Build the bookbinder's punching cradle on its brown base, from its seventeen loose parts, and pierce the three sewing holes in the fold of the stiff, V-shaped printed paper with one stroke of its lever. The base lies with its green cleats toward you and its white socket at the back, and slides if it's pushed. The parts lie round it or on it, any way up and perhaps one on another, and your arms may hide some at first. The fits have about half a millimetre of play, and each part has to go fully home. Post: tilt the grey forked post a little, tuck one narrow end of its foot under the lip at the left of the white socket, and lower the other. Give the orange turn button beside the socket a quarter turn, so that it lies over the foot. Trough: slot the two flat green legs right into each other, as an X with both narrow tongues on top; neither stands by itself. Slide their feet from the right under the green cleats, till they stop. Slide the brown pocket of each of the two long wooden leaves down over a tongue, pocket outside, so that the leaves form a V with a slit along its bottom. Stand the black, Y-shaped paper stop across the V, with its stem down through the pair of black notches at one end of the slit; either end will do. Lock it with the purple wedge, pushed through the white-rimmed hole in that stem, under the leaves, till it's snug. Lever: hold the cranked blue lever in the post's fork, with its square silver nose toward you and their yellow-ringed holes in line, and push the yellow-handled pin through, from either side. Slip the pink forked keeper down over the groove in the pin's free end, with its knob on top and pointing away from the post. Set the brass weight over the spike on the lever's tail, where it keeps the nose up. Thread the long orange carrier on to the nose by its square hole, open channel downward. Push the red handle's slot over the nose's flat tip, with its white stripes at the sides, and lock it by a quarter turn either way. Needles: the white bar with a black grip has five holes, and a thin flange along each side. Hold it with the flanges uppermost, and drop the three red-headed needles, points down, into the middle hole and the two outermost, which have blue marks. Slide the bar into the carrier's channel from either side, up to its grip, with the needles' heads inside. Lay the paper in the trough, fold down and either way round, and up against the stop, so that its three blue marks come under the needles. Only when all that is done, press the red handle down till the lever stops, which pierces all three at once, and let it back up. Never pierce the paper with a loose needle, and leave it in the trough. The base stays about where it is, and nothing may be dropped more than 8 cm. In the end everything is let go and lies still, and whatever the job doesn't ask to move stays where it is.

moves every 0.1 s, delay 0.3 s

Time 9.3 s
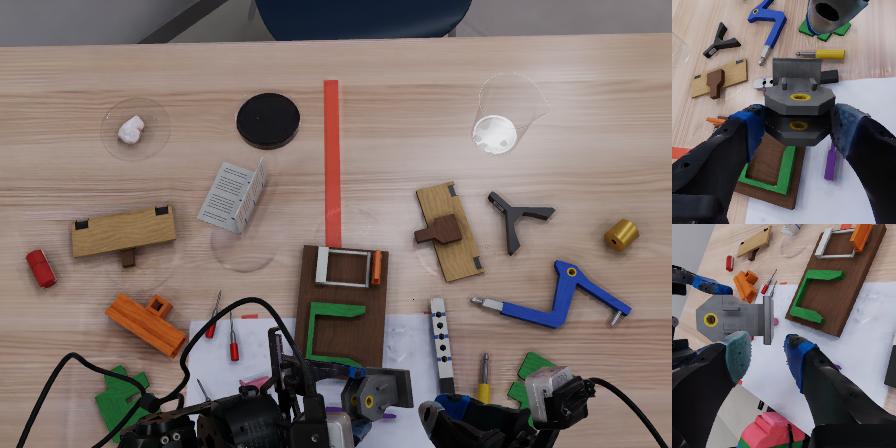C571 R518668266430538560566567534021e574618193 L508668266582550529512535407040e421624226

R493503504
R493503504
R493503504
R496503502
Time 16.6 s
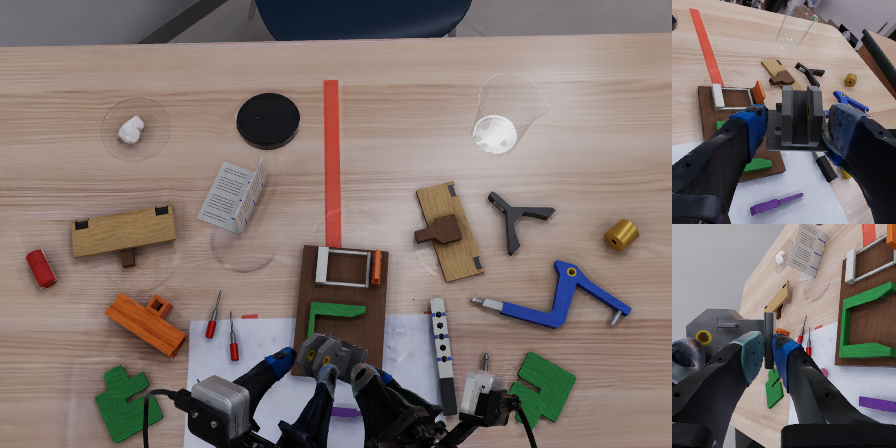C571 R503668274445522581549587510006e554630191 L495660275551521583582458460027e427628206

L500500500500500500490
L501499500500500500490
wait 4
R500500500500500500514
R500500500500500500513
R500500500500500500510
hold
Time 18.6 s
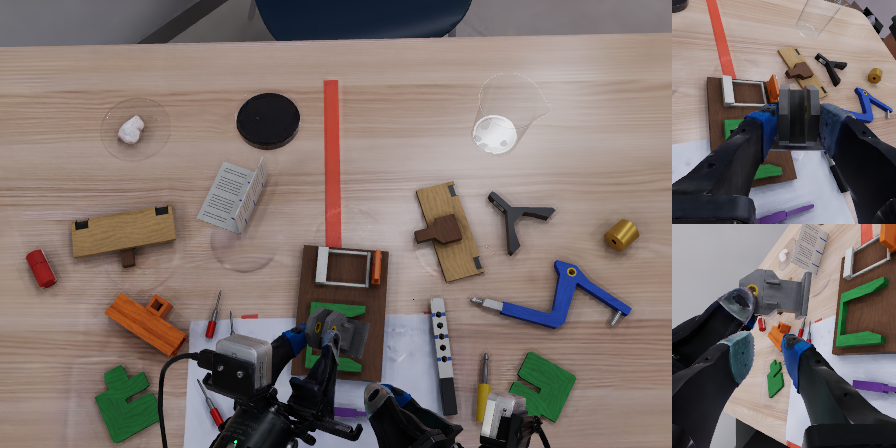C571 R508666269444519580549586514018e558626187 L497667285544535583587459471024e432633211

R509501501507494494500 L506512531493494504490
R513502504508494493500 L506514537492492504490e533510523
R516500505510492491500e521498516 L508510537493493503490e534508522
R518501505512490490500e525496519 L508511534493493503490
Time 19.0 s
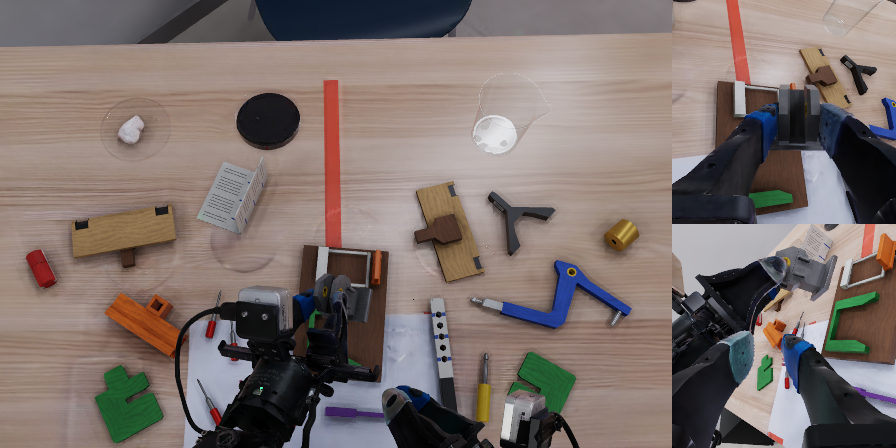C571 R511666268439517578554581524018e562624189 L499672295535545582591461482024e440637218

R518501504512489489500 L506508523496496501490
R517502503511490490500 L504504514
R518501503512490490500 L501506505
R520501505512490490500e522493522 L500510501
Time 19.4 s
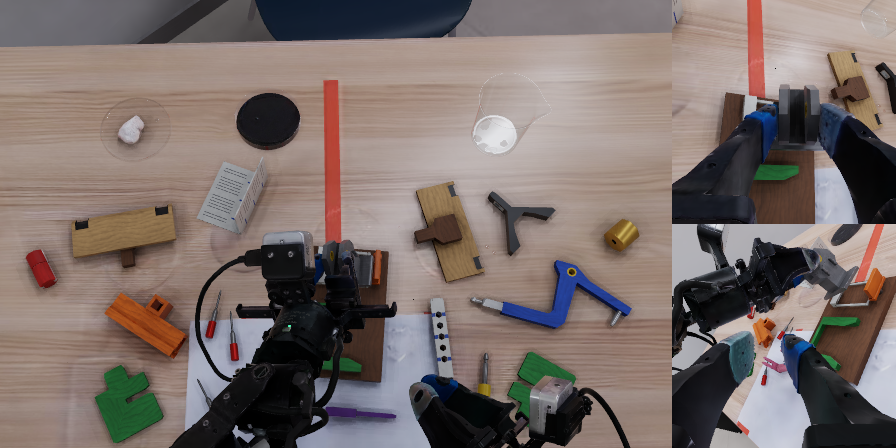C571 R518665270432512572558569543018e570623194 L500679307526556579594465494024e450640226

R520501506512491490500e523491524 L499506500
R518502504512490489500 L499503500
R517502503512490489500
R519501504512490489500
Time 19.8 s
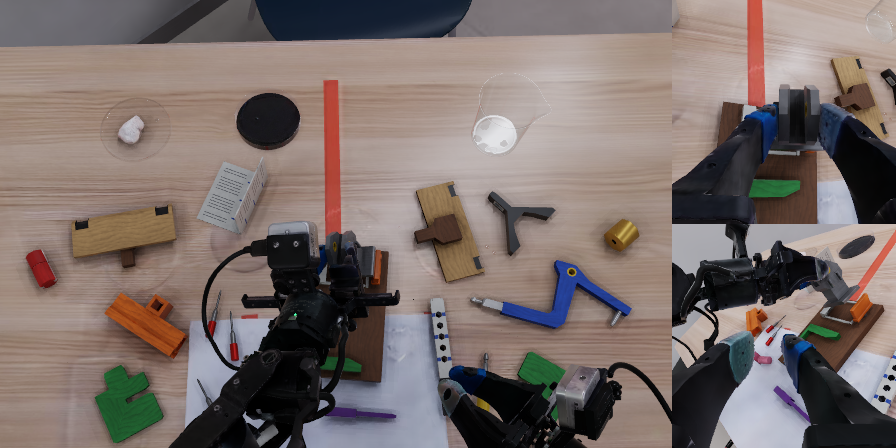C571 R525664272423509563558550564018e576621201 L501681309525556579594465495024e452640228

R520501505512490490500e514491522
R520501505512490490500e514490523
R519503504512490489500
R518502504512490489500 Le505501497
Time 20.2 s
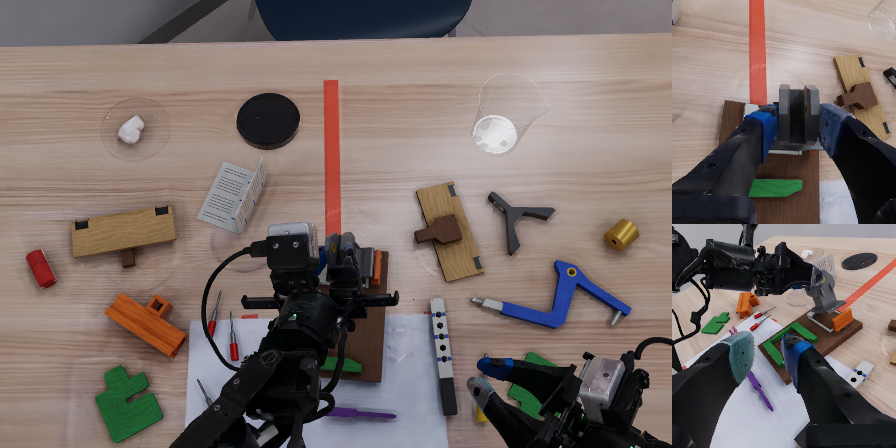C571 R531664272416509554554532578018e581620207 L501681309525556579594465495024e452640228

R518501505511492490500 Le504501497
R516501506510494491500e508491517
R513501505508495493500e507491516 L500502498
R509502502504496495500
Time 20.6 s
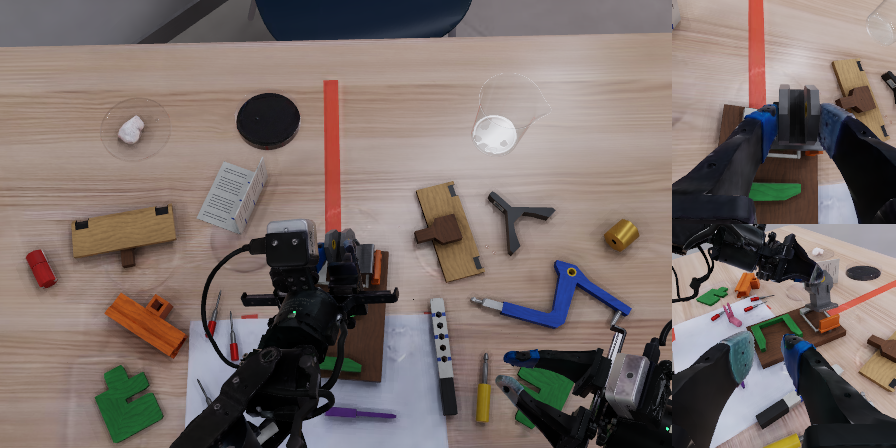C571 R538664273410513541543509590018e584617215 L501680310525555580593465495024e453640228

R508501503504497496500
R508501502505497495500
R509500503506497495500
R510501503506496495500
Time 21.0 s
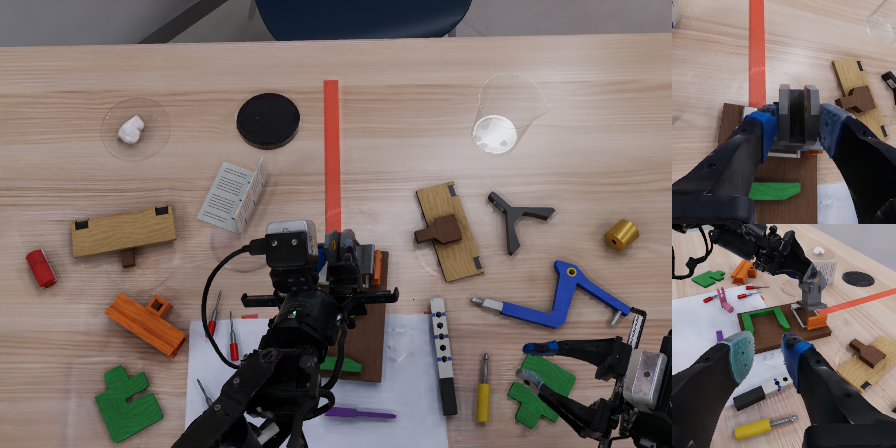C571 R541664274408515537538500593018e586615219 L501681309525555579593464496024e453640228

R509501503505496495500e503494511
R506501503503498497500e503494509
R503501501
R502501501
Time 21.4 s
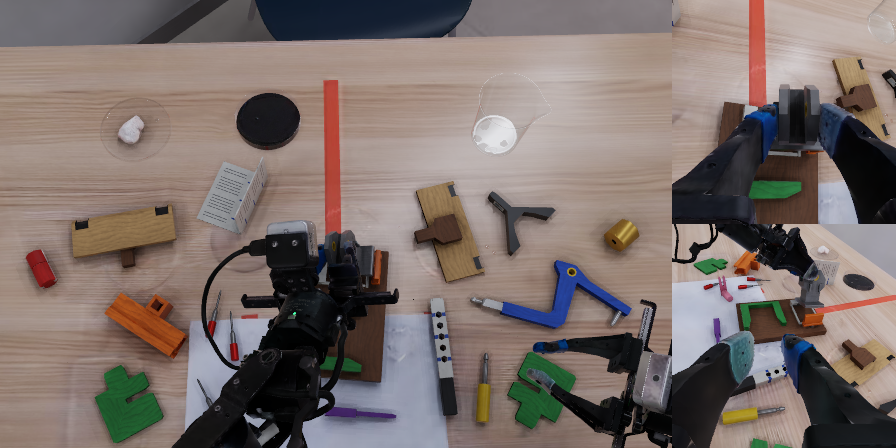C571 R544664274407518533531490594018e586614221 L501681309525556579593465495024e453640227

R502500501
R502500502
R502501501
hold
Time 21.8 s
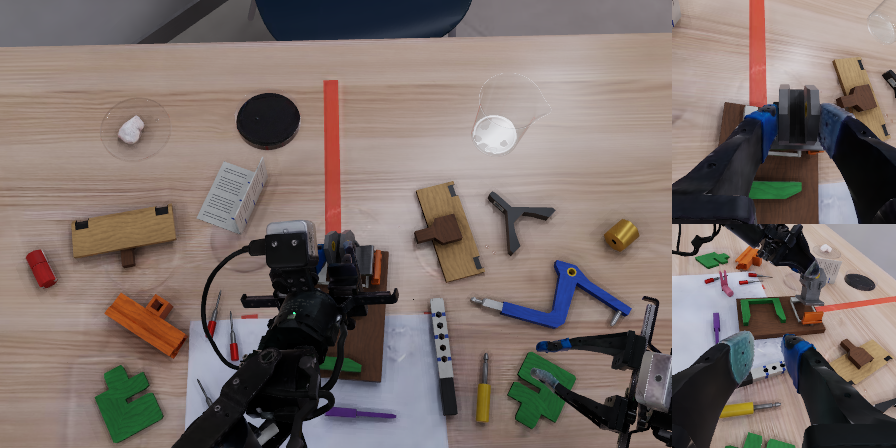C571 R544664274407518532530489595018e587613223 L501681309525556579593465495024e453640227

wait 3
L501503500
L500507500500499501490
L500509499
L500510499
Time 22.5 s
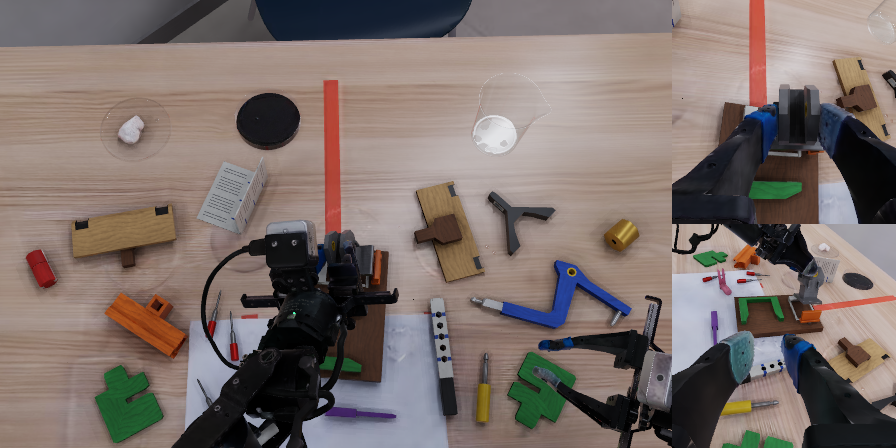C571 R545664275407519532531489595018e587613223 L501681309525556579593465495024e454640227

L500507501
L499506502
L500503503
L500502503
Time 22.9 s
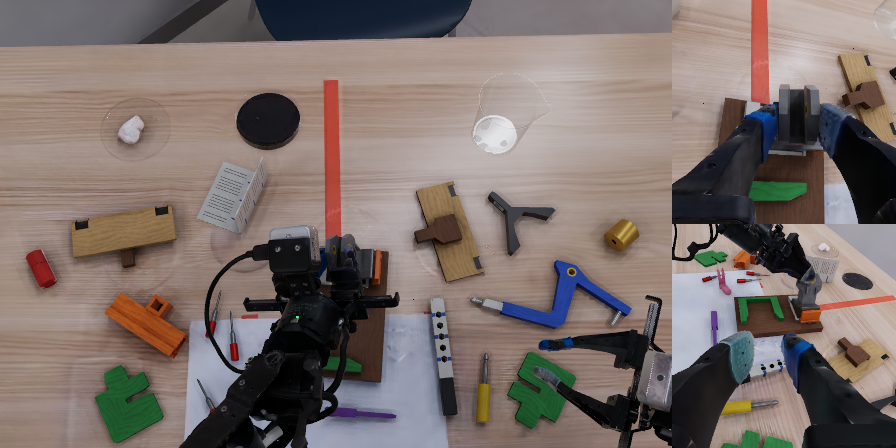C571 R545664275407519532531489595018e587613223 L501685309524556579594466496024e455640228

L500500502501500500490
L499501501502500500490
L499502497507500500490
L500503494510500499490
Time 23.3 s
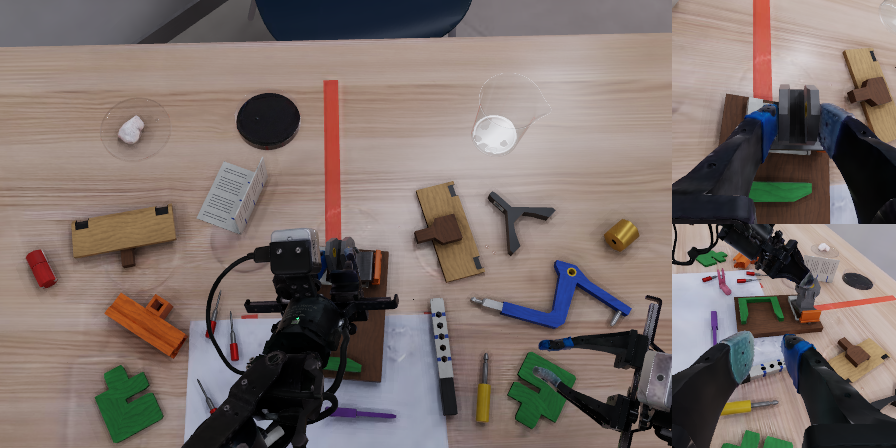C571 R545664275407519532531489595018e587613223 L501686309524556579594466496024e456640228

L500502495507500500490
L501504496502500507490
L502503498501500513490e502499508
L504503498501500515490e504499510
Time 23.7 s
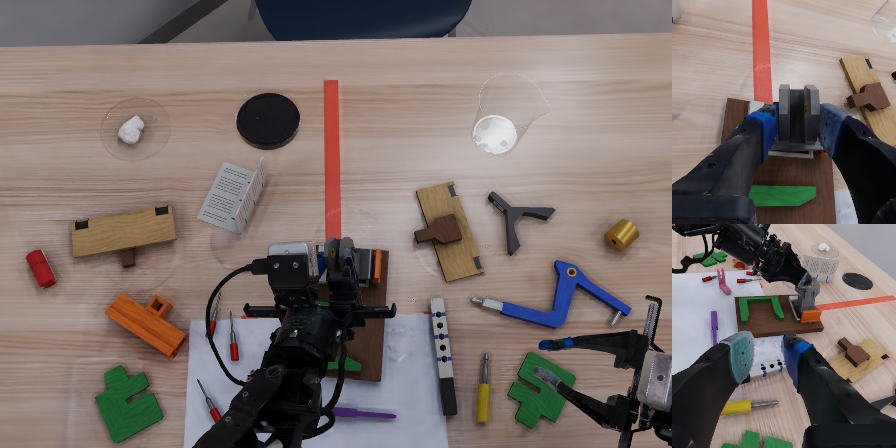C571 R545664275407519532531489595018e587613223 L500686308524547585594466492024e456640227

L504502499501501515490
L503502500501501512490
L502502500500500508490
L504503500500500509490
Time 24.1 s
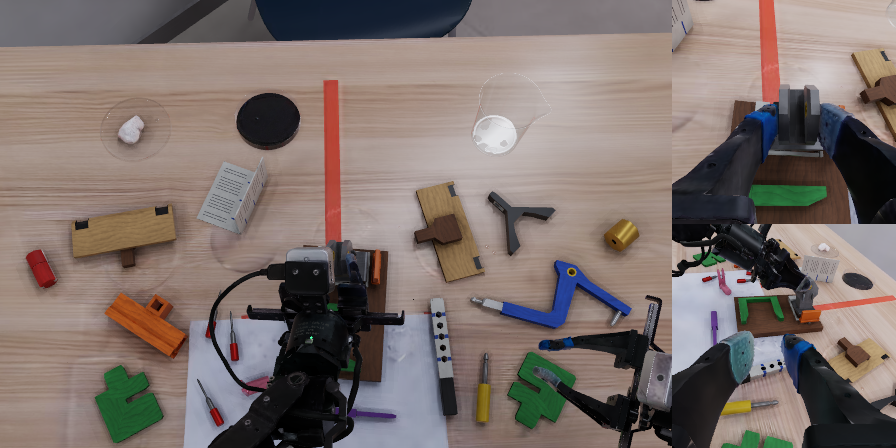C571 R545664275407519532531489595018e587613223 L501687308516549586598482492024e457640228

L505503500501500511490
L504502500501500507490
L502501500
hold
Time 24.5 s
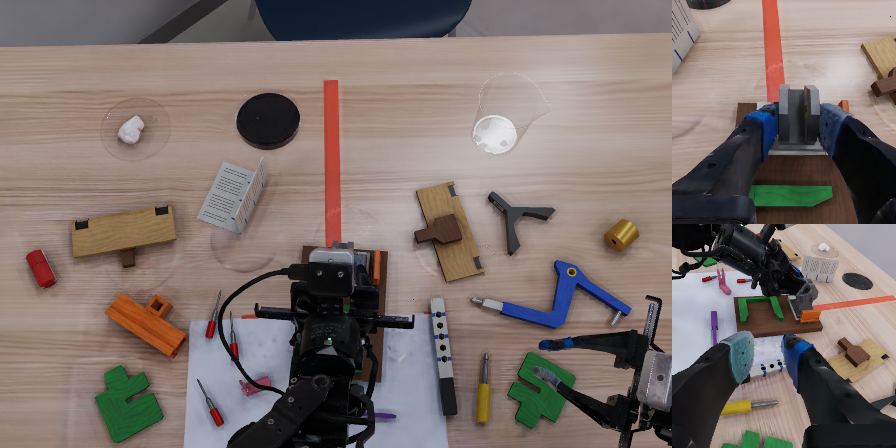C571 R545664275407519532531489595018e587613223 L502688308509550586600496492024e460640230

hold
hold
L501501500499500501514
L501501500499500501509
L501500500500500500505
